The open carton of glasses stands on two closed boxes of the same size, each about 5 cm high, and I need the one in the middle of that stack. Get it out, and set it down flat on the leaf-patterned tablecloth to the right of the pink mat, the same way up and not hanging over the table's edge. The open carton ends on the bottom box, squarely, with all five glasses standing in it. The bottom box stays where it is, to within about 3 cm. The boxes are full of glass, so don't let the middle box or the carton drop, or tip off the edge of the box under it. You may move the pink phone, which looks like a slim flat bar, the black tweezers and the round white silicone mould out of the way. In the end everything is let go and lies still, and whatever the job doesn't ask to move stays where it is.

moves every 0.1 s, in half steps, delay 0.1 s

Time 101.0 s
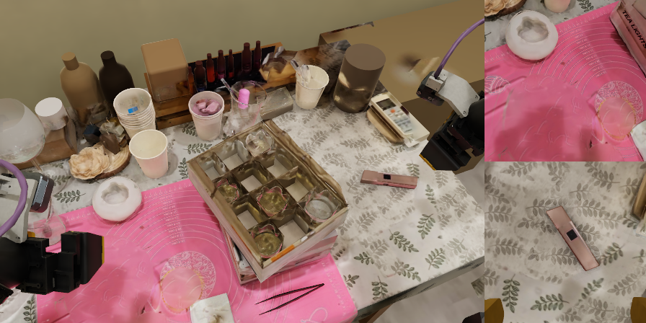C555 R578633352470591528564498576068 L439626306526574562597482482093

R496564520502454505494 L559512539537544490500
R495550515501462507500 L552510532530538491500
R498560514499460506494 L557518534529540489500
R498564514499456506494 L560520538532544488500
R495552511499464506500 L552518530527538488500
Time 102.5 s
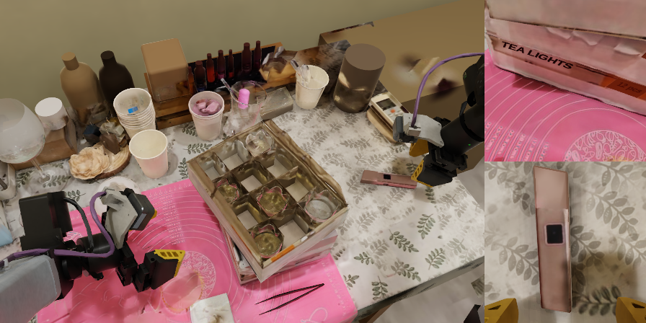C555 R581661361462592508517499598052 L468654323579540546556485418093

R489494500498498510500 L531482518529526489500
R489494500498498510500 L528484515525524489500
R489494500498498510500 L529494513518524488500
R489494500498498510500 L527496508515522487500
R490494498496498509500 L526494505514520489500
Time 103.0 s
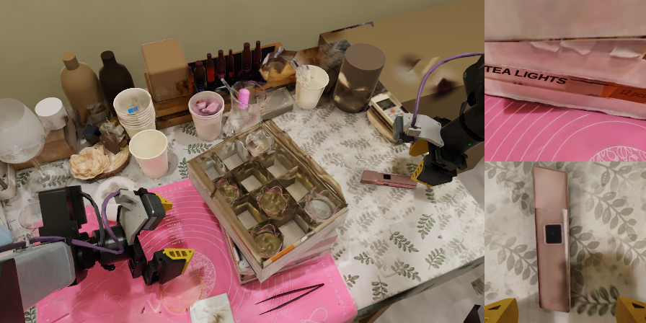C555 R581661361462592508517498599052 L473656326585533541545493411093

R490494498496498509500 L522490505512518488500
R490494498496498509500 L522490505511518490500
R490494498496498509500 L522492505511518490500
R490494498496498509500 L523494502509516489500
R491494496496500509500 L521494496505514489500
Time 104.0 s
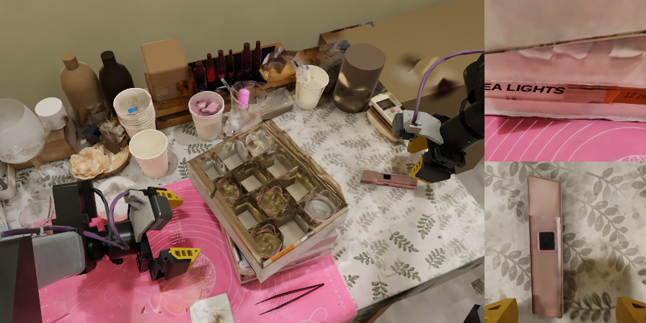C555 R580661362460591509516497599052 L476657328589529536538499407093

R497498488493500501500 L511490494500508489500
R497500488493500501500 L511490494500508489500
R497500488493500501500 L511490494500508489500
R497500488493500501500 L511490494500508489500
R497500488493500501500 L510492498500506491500
R497500488493500501500 L507492499501504494500
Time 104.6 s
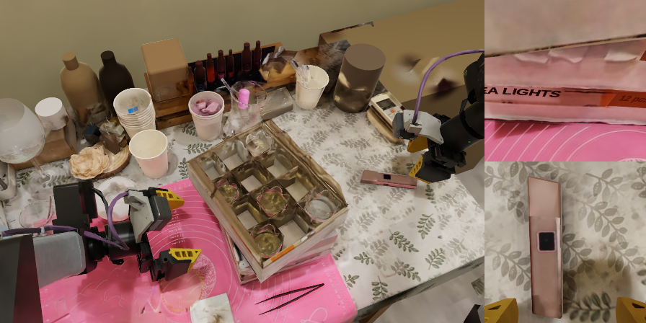C555 R580661363459591509516497599052 L476657327590526534536498407093

R497500488493500501500 L504494502
R497500488493500501500 L502494501
R499500488495500502500
R498500490
R498500495
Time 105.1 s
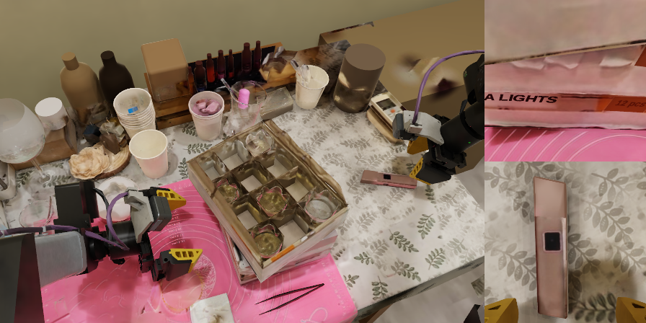C555 R580661362459591507516499599051 L477656327591525533535498406093

R500500496
hold
hold
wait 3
R495506496
R494512495
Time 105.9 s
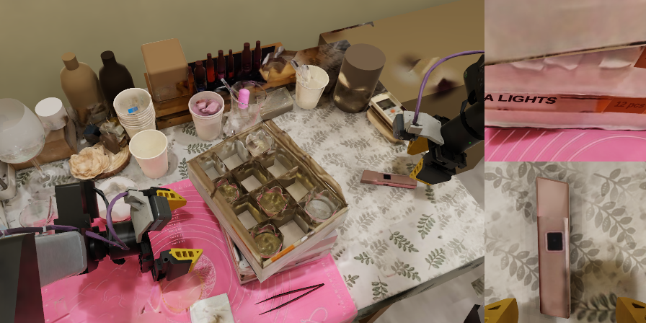C555 R580661361459591507516500599051 L477656327591524533535498406093

R486528492
R482542487
R484540491
R487538501
R487536510505502498500
R484540506
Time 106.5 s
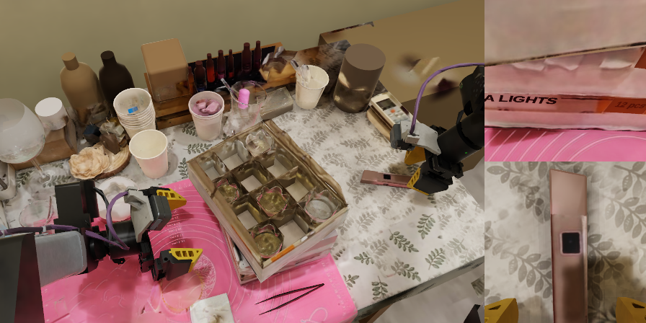C555 R579665358458591505516502599051 L477656327591524533535498406093

R484536506
R487532505
R489530506
R489532506
R489530506
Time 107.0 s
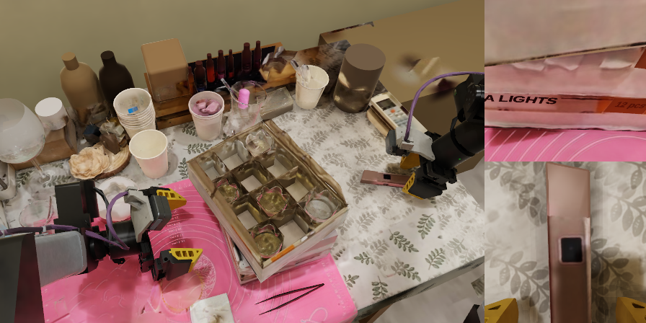C555 R579669358458591506516501599051 L477656327591524533535498406093

R489528506
R489526504
R490522502
R490520502
R490516502503500499495
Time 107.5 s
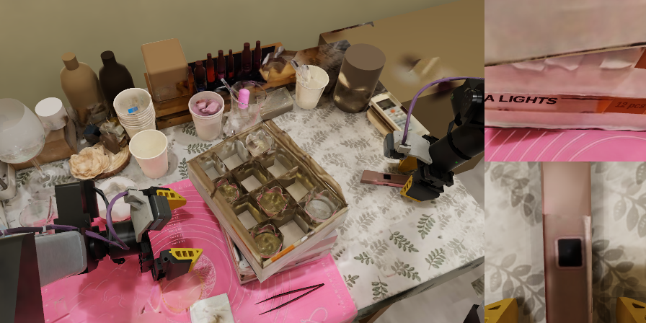C555 R579672359458591506516501599051 L477656327591524533535498406093

R490514502503500499495
R490514502503500499490
R490514502503500499490
R490514502503500499490
R488514501503500499490
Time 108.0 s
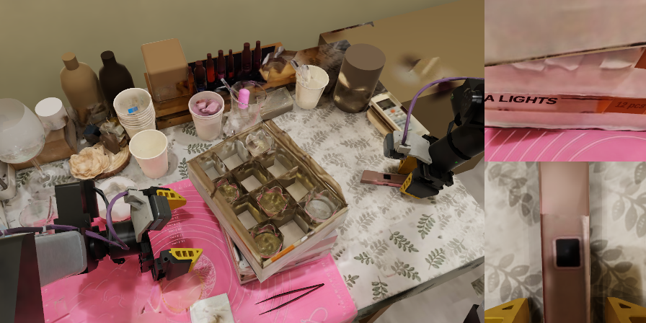C555 R579672359458591506516501599038 L477656327591524533535498406093

R489514500501500498490
R491512500501500498490
R494510504501502498490
R495508502501502498490
R495508502501502498495
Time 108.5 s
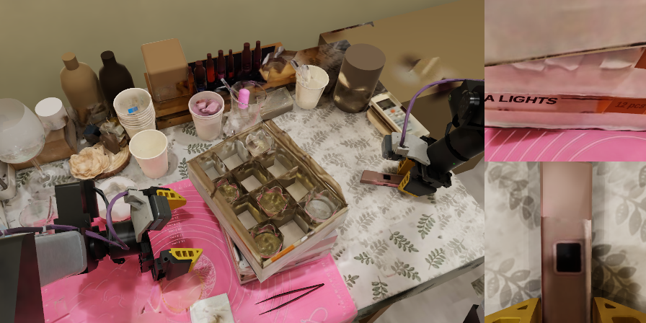C555 R578673359458591506516501599025 L477656327591524533535498406093

R495510502501502498495
R495508502501500498495
R495508502501500498505
R495508502
R495510502
R495508502
R495508502
R495508502
R495508502
R495508502
R497500503501502498500
R496492505
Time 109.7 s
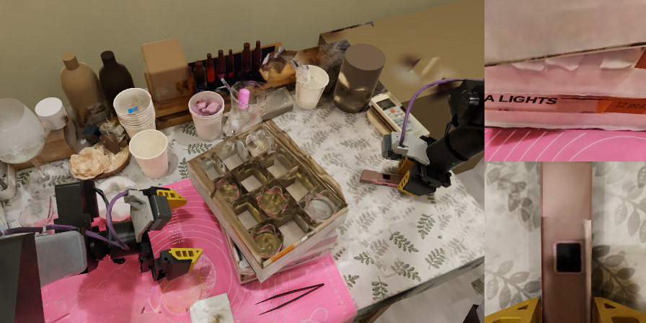C555 R578673359458591506517501599025 L477656327591524533535498406093

R491474509501506498500 L502500501
R490456513501512498500
R484440526503522499500 L509500504
R477424538503532497500 L517500505
R465420550505542498500 L535500511500502500500
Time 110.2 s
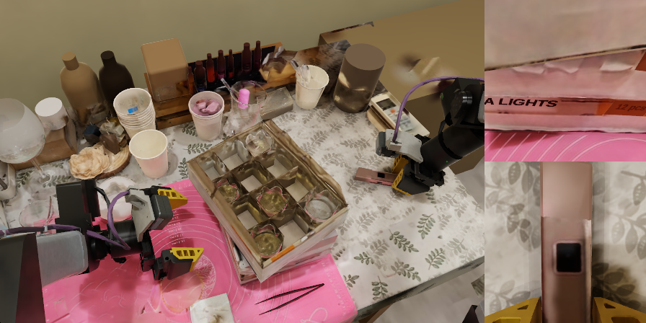C555 R574672360458591506522504597025 L478656327591524533534499406093

R459422558508550497500 L545502511
R457434562509558495500 L551506514
R459440574511562494500 L548512515495496502500
R461446583514564493500 L539518515495494502500
R462446590516566494500 L536518514497496503500
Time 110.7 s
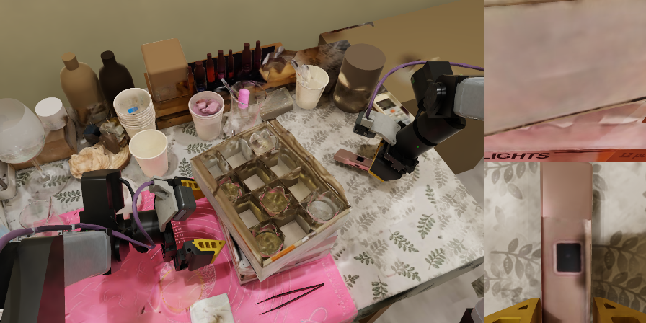C555 R563667365462592511547509588025 L488653330593522529530499405093

R465456594518568493500 L537516510
R465466594518568495500 L543516511500498504500
R466482590518568495500 L548516510
R469492589516564494500 L549514509503500503500
R486488575515550496500 L541514507
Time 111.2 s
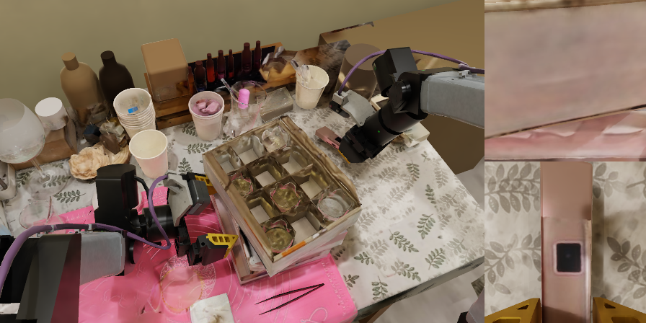C555 R552666374471593523574506567025 L493653332593522529530498405093

R494488574517542497500 L541514507
R498488569519536496500 L539514506
R495490570519530496500 L541512507
R496484559519522496500 L535512505
R499482556521516496500 L532512506505502502500
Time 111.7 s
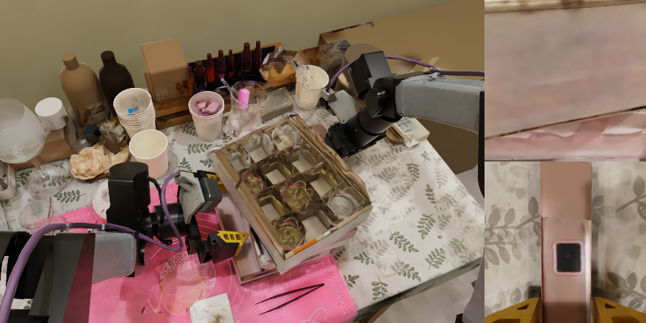C555 R548671378478594527586506551025 L497653332593521529530498405093

R504484554519514496500 L531512505505502502500
R503488552519512496500 L532512506505502502500
R502492549517510497500 L532512506505502502500
R504492545515510496500 L532510506505502504500
R505496544515510496500 L535510505505502504500
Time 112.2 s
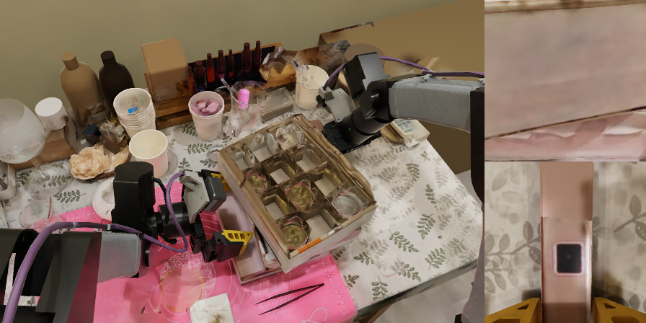C555 R547672381479593530588505547025 L499653333594521529530498405093

R505498542514510493500 L535510505505502504500
R506498540514508493500 L531510505505502504500
R507498538514506493500 L527510503505502502500
R508496536511506494500 L524510504505502502500
R509496535511506494500 L524510504505502502500
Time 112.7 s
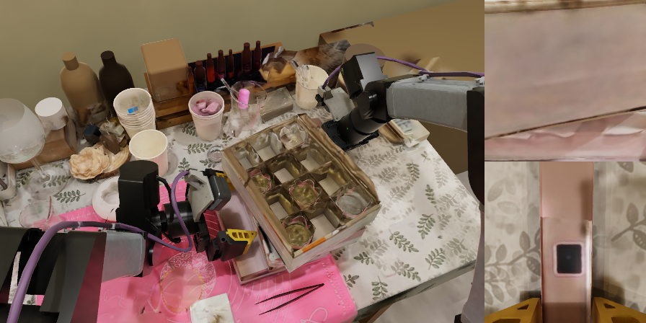C555 R546672382479593532589504545025 L500653333594521528530498404093

R509496535511506494500 L523510503505502502500
R508496532511504494500 L523510503507502503500
R508496532511504494500 L523510503505502504500
R508496532511504494500 L523510503505502504500
R510496533511504494500 L523510503505502504500
R510496533511504494500 L523510503505502504500
R509496530511504494500 L523510503505502504500
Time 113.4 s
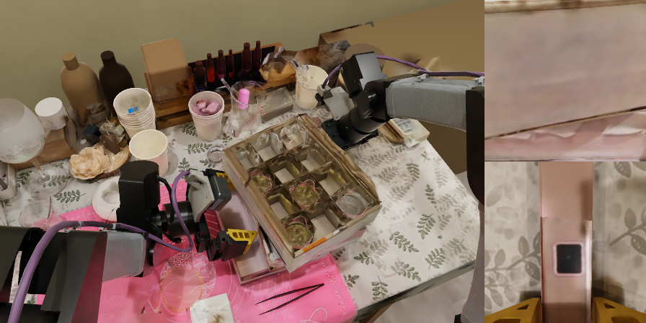C555 R546673383480592532589504545025 L500653333594521528529498404093

R508496526510504493500 L523510503505502504500
R508498526510504493500 L523510503505502504500
R508496526509504495500 L523510503505502504500
R508496526509504495500 L523510503505502504500
R509498524509504495500 L523510503505502504500
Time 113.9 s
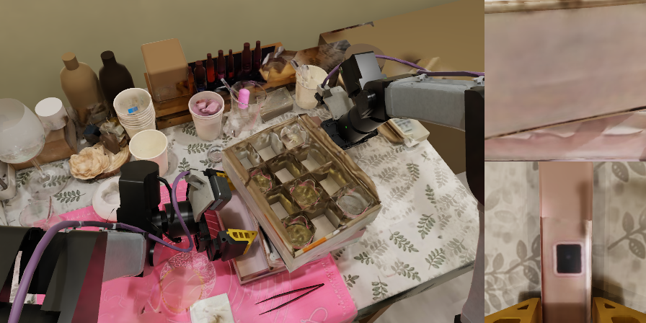C555 R546673383480592533590503544025 L500653333594521528529498404093

R509496524509504495500 L523510503505502504500
R509496524509504495500 L523510503505502504500
R508496521509504495514 L513510499503500503500
R507494518509504495500 L506508496
R506490511509504495500 L487506490498494504491
R507486503506504496495 L469504482494490504491
R509472495504504500507 L455498473487482505484
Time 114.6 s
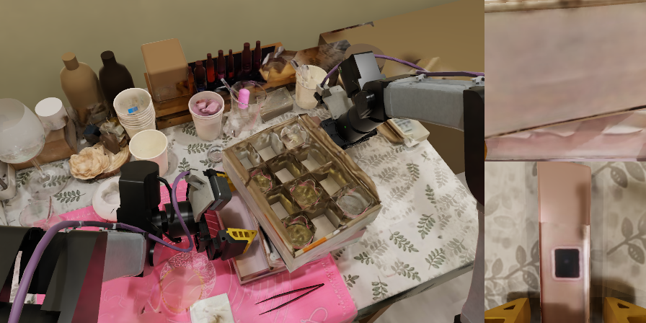C555 R546673384480592534590503544037 L500653333594521528529498404088

R510458487504504502508 L445488467482474507489
R517438477500504511517 L444476473478462510484
R523420469496504518512 L451478478472454514489
R529406460491504531513 L462484481464448517486
R534404454487506540507 L468492484460444517491
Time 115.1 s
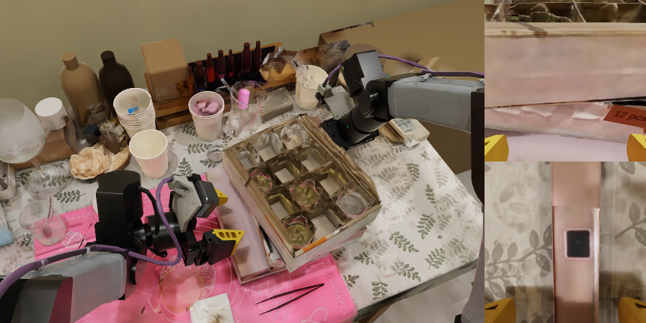C555 R546669381477592532589508544056 L494646327589526538541491409062

R537416442482506547509 L472496483457442518489
R531426431478504549506 L481502478455442517493
R523432425476502553509 L483504479454440519491
R519428423477500556506 L481506478454438519494
R514432423479500556508 L477506479453436521492
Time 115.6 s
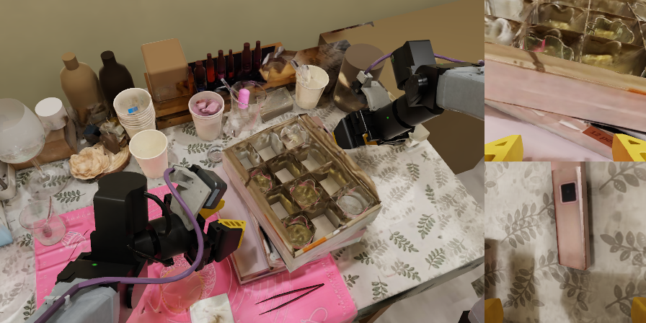C555 R553659374455586523586536535070 L495638322575540553563480425046

R511436422481498557505 L474498484456434520494
R505446419481496557507 L471484491460434522492
R501452419480496559505 L470476493464432521495
R497456418482498560507 L468478494466432522494
R496460420482498560505 L466482494466432522500
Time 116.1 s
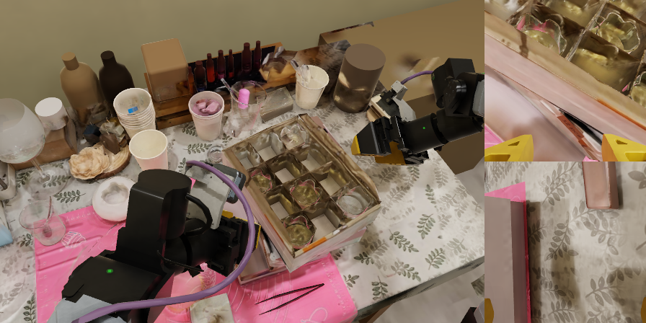C555 R557656362430571513571566525081 L499634317555560558582471451034

R496464420482500560507 L465484500465432524500
R497464424484500561505 L466486507467432525500
R496470430484502556506 L469498515464434526500
R496476435482502551500 L468510512464434528500
R496474450487502540500 L467510510464436528500
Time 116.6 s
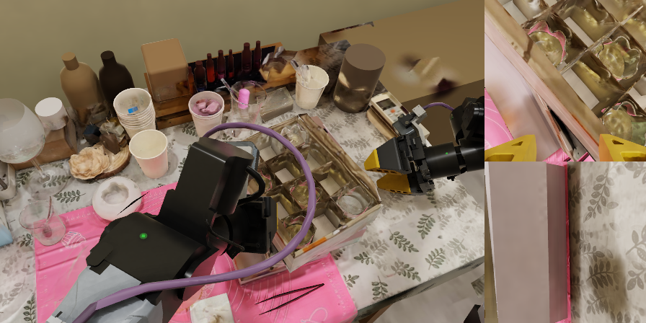C555 R558655350412548507548586516091 L502626318534575557594471483032

R497470462490502533500 L468504508465436528500
R496468474494504524500 L469504506467436529500
R498470479495504517500 L471508502466438531500
R500472485494504513500 L469516497466442531500
R502474486494504513500 L466518494471448531500
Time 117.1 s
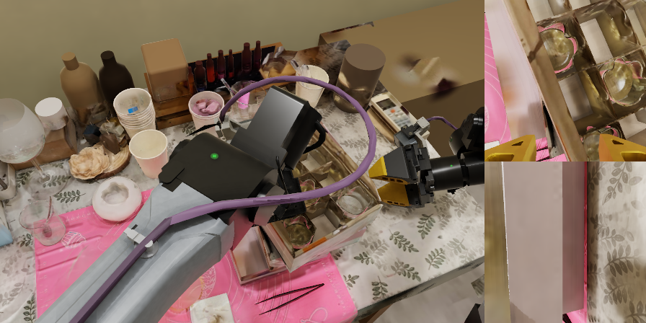C555 R557655346407538504538591514092 L506623321513588546596478517032

R501476487492506512500 L462520492475454531500
R501476487493506510500 L465518491477458531500
R503476488493506510500 L468516492478460530500
R503478488493506510500 L468514494483468529500
R503478488493506510500 L462516492485472528500
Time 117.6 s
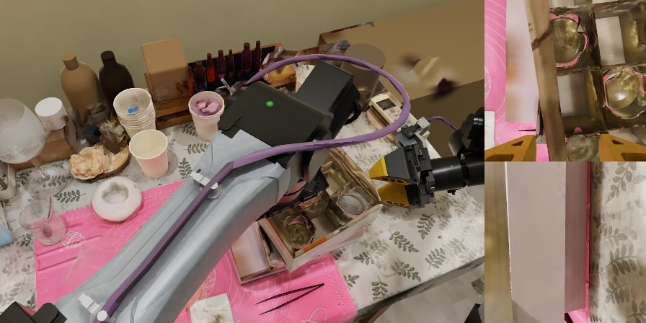C555 R557655346407537504537592514092 L509624322499594533591486540032

R503478488493506510500 L459514488487476529500
R503478488493506510500 L459512493490482526500
R503478488493506510500 L463512495495488526500
R500478489494504508500 L462514496496492524500
R498482490495502506500 L463512499498494523500
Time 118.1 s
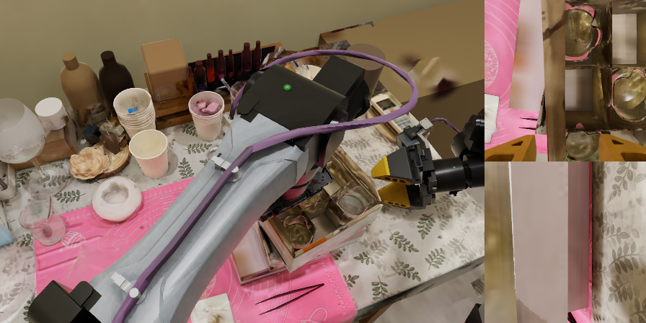C555 R557654345406535505535593512092 L509624321494596526587492549032

R498486495 L466512502501494522500
R498488495 L466512502501494522500
R499490497 L466512502501496522500
R499492497 L466512502501496522500
R499492497 L466512502501496522500
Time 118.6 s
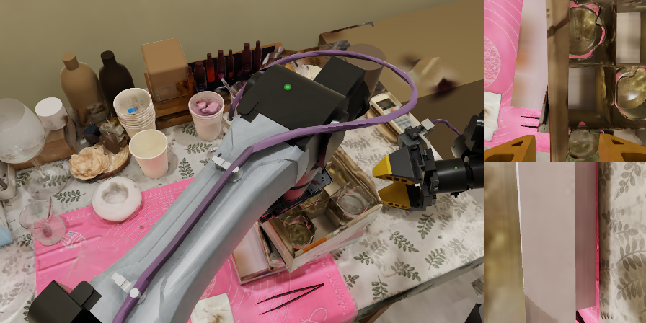C555 R557653344406533505533594511092 L509624321494596526587492549032

R499492497 L466512502501496522500
R499492497 L466512502501496522500
R499492497 L466512502501496522500
R501492498 L468512503499496522500
R501494498 L475512502499496517500
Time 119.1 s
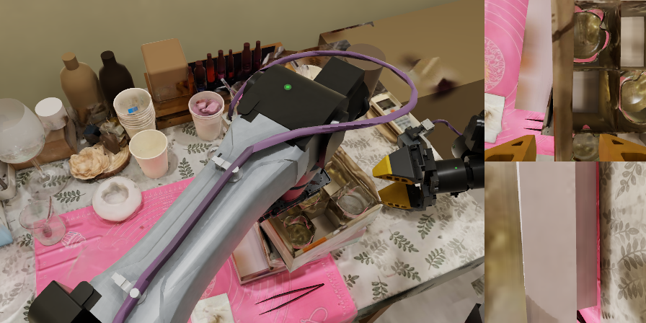C555 R557653344406533505533594510092 L507624321491596527587495550032

R500494500 L481512503499498513500
R500494500 L486506502500498509500
R500494500 L488504503501498507500
R500494500 L488504503501498507500
R500496500 L488504503501498507500
R500496500 L488504503501498507500
R500496500 L488504501501498507500
R500494500 L488504501501498507500
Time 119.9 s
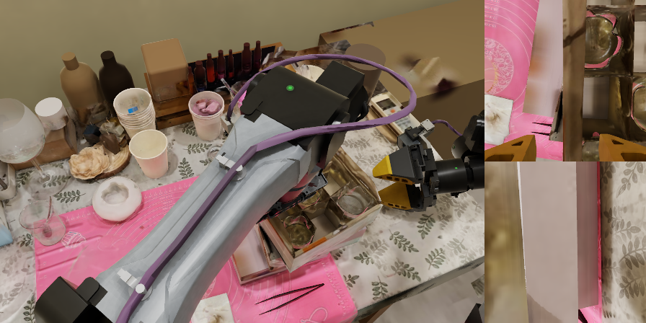C555 R557652344406533505533594510092 L506625321487596526586498550032

R502496501 L490504502499498506500
R502496501 L491504500
R502496501 L491504500
R502496501 L493504501
R502496501 L492504503
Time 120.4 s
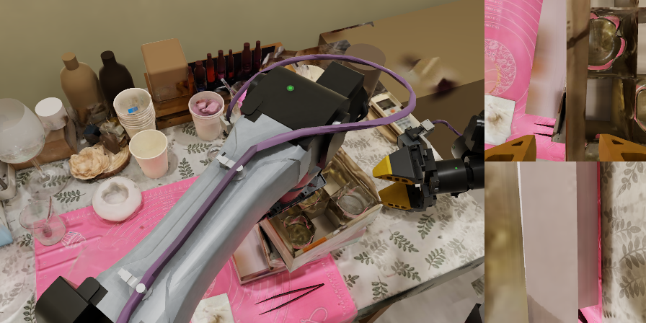C555 R557652344406533505533594510092 L505625321486596526586499551032

R499496502 L492508503
R499496502 L494514504500500504500
R499496502 L494528504
L495538506501502503500
L499540513504504500500
L503528519510504498500
L505514522513504495500
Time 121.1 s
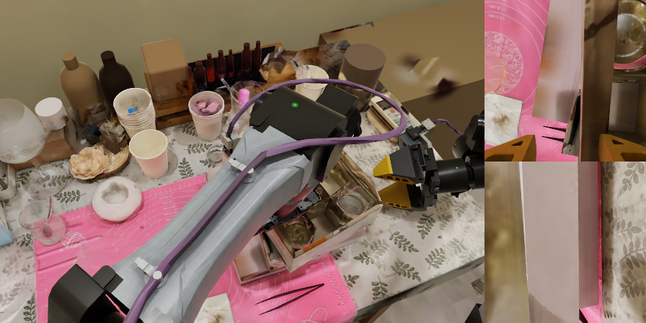C555 R557652344406533505533594510092 L504634319481596520586506550032

L505496522514502493500
L504492519514502493500
L501490518514502493500
L498496514513502495500
L499496513511502496500
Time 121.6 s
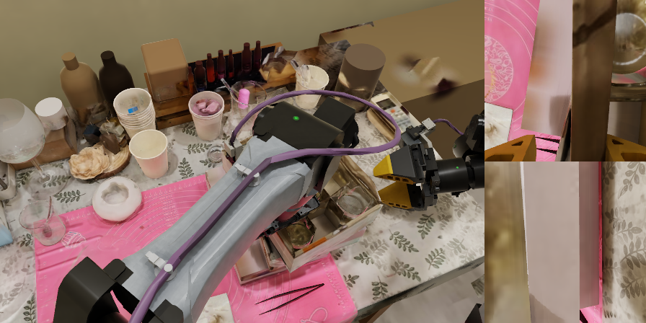C555 R557652344406533505533594511092 L505639321482596522586505551032

L499492508509504495500
L499496506506504496500
L498498504504504495500
L499496502502504495500
L498494499502504495500
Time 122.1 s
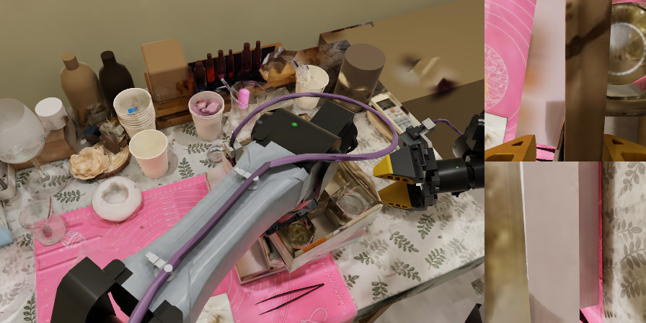C555 R557652344406533505533594510092 L505640322482595525586503551032

L498492499502504495469
L499492497500504496469
L496490494500504496489
L496492494
L496492494
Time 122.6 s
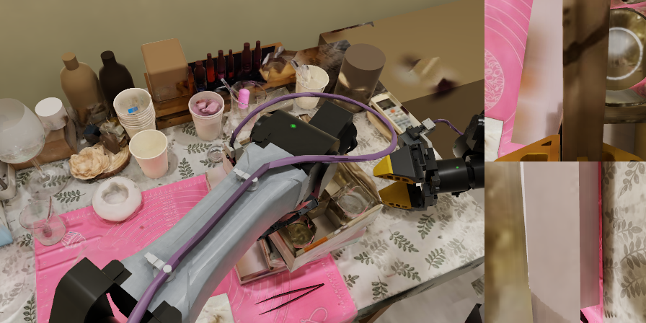C555 R557652344406533505533594510092 L505641323483595527586502551004

L496492494
L496492494
L496492494
L496492494
L496492494
L496492494
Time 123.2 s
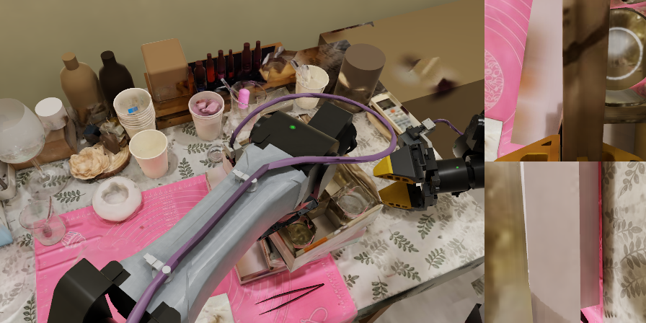C555 R557652344406533505533594510092 L505641323483595527586501551004

L496490494
L496490494
L498490495
L498490495
L498490495
L496490494
L496490494
L499492493
L499492493
L499492493
L499492493
L499492493
L499492493
L499492493
L499492493
L499492493
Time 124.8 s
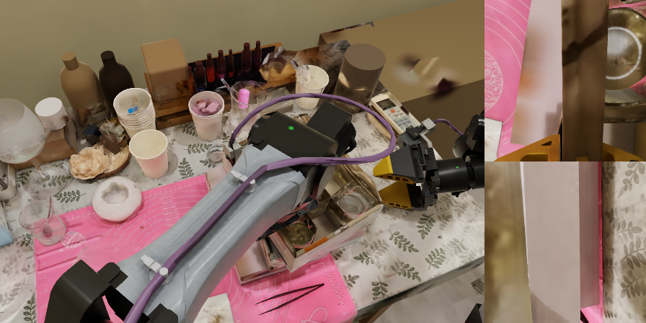C555 R557652344406533505533594510092 L505641323484595527587500550004

L501494494
L500494496
L500494496
L498494495
L498490495
L498486495
L496476494
L496466494
L491452491
L488440492
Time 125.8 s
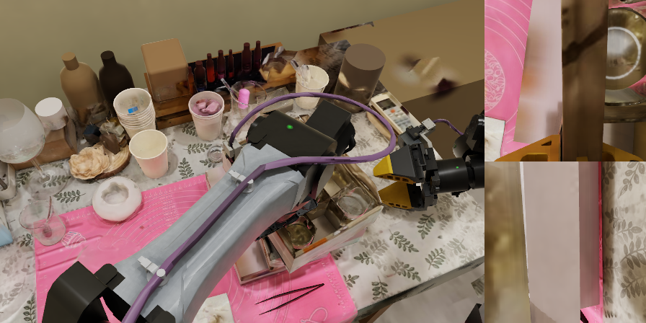C555 R557652344406533505533594510092 L505640322484595526587502548004

L476436494
L463436499506496496497
R497500501 L442440503510494493497
R496500500 L423442505513494495497
R487502501 L413452508517496492497
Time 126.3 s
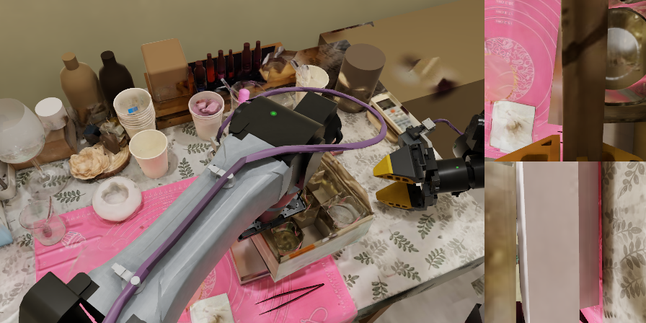C555 R557652344406533506533594510092 L498635317482597519589507545004

R476502500 L414462512518500493497
R470504498 L435470519521502492497
R455508493 L444474528524504491497
R445514491493500501500 L445476535527508488497
R444516493493502501500 L444478537527508488497
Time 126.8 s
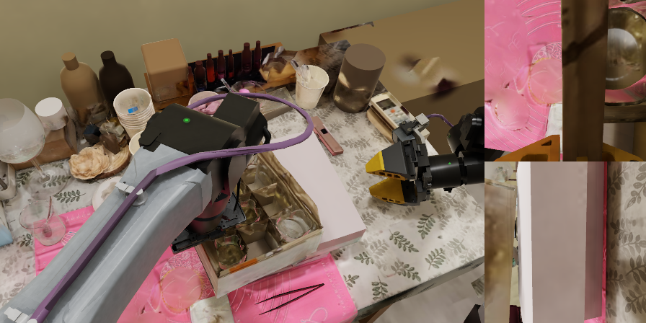C555 R553651346406534506534593513092 L479633312482597515590510543004

R440514497495502502500 L434478534526508490497
R439516504497504503500 L433478534526510492497
R438516505497504503500 L440480537526510492497
R444514508 L449476541527510492497
R452510509 L460474546530510491497
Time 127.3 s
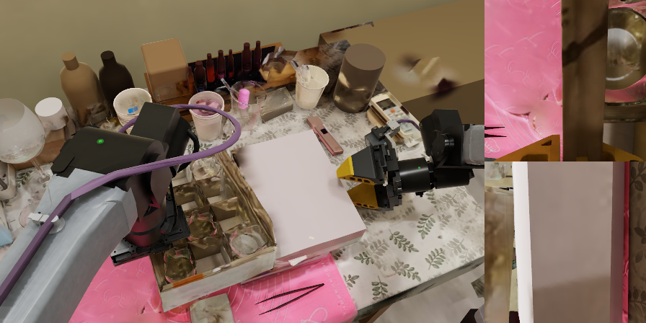C555 R541653344406534505534593511092 L462635308484598514592509538004

R460510511 L468474547530508491497
R466510507 L474474548530506491497
R478512505 L487472549529502493497
R483512503 L491472551529502493497
R484514502 L493472550529500493497
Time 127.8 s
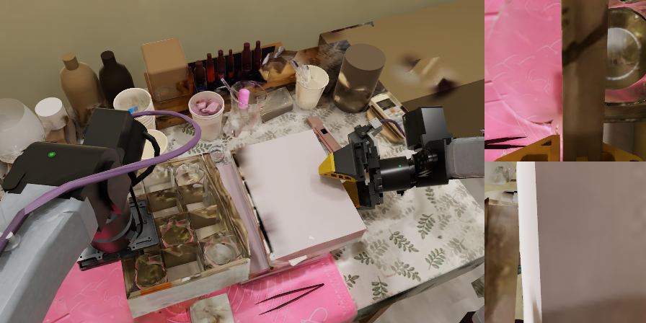C555 R534653346405532505532594509092 L454636307486598516594508532004

R484516497 L489472550529498493497
R482518496 L487470549529498493497
R486518498 L490470548529496493497
R486518498502502495500 L493470550527496492497
R486518498502502495500 L496470549527496494497
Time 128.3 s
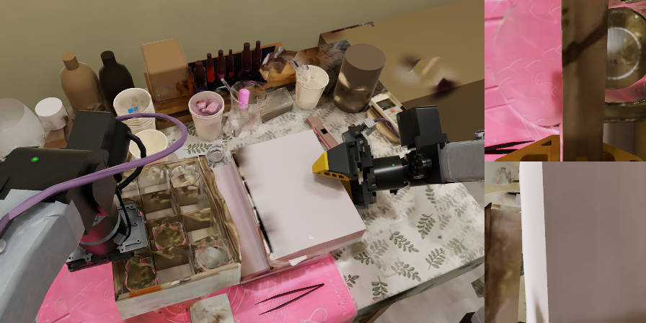C555 R531652346405531505531595509092 L451636307488598516595507530004

R490520498502502495500 L500470550527496494497
R493520497502504495500 L502470549528494495497
R497522497503504493500 L504470550528494495497
R497522497501504492500 L504470550527492494497
R497520497503502493500 L504470550527492494497
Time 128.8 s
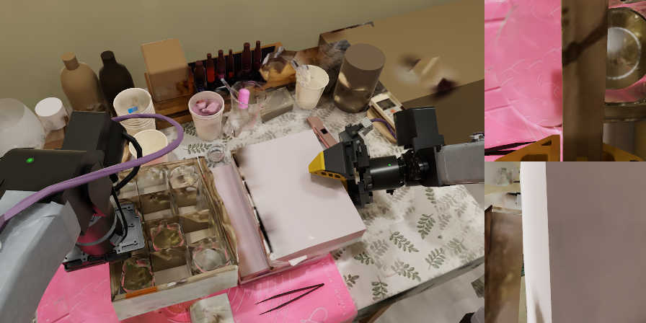C555 R530652346405530505531595508092 L451636307488598516596507529004

R497518497502502495500 L504470550527492494497
R499518497502502495500 L504470550527492494497
R499518497502502495500 L504470550528492495497
R499518497502502495500 L504470550527492494497
R497518497502502495500 L503472547527494494497
R497518497502502495500 L502472545525494494497
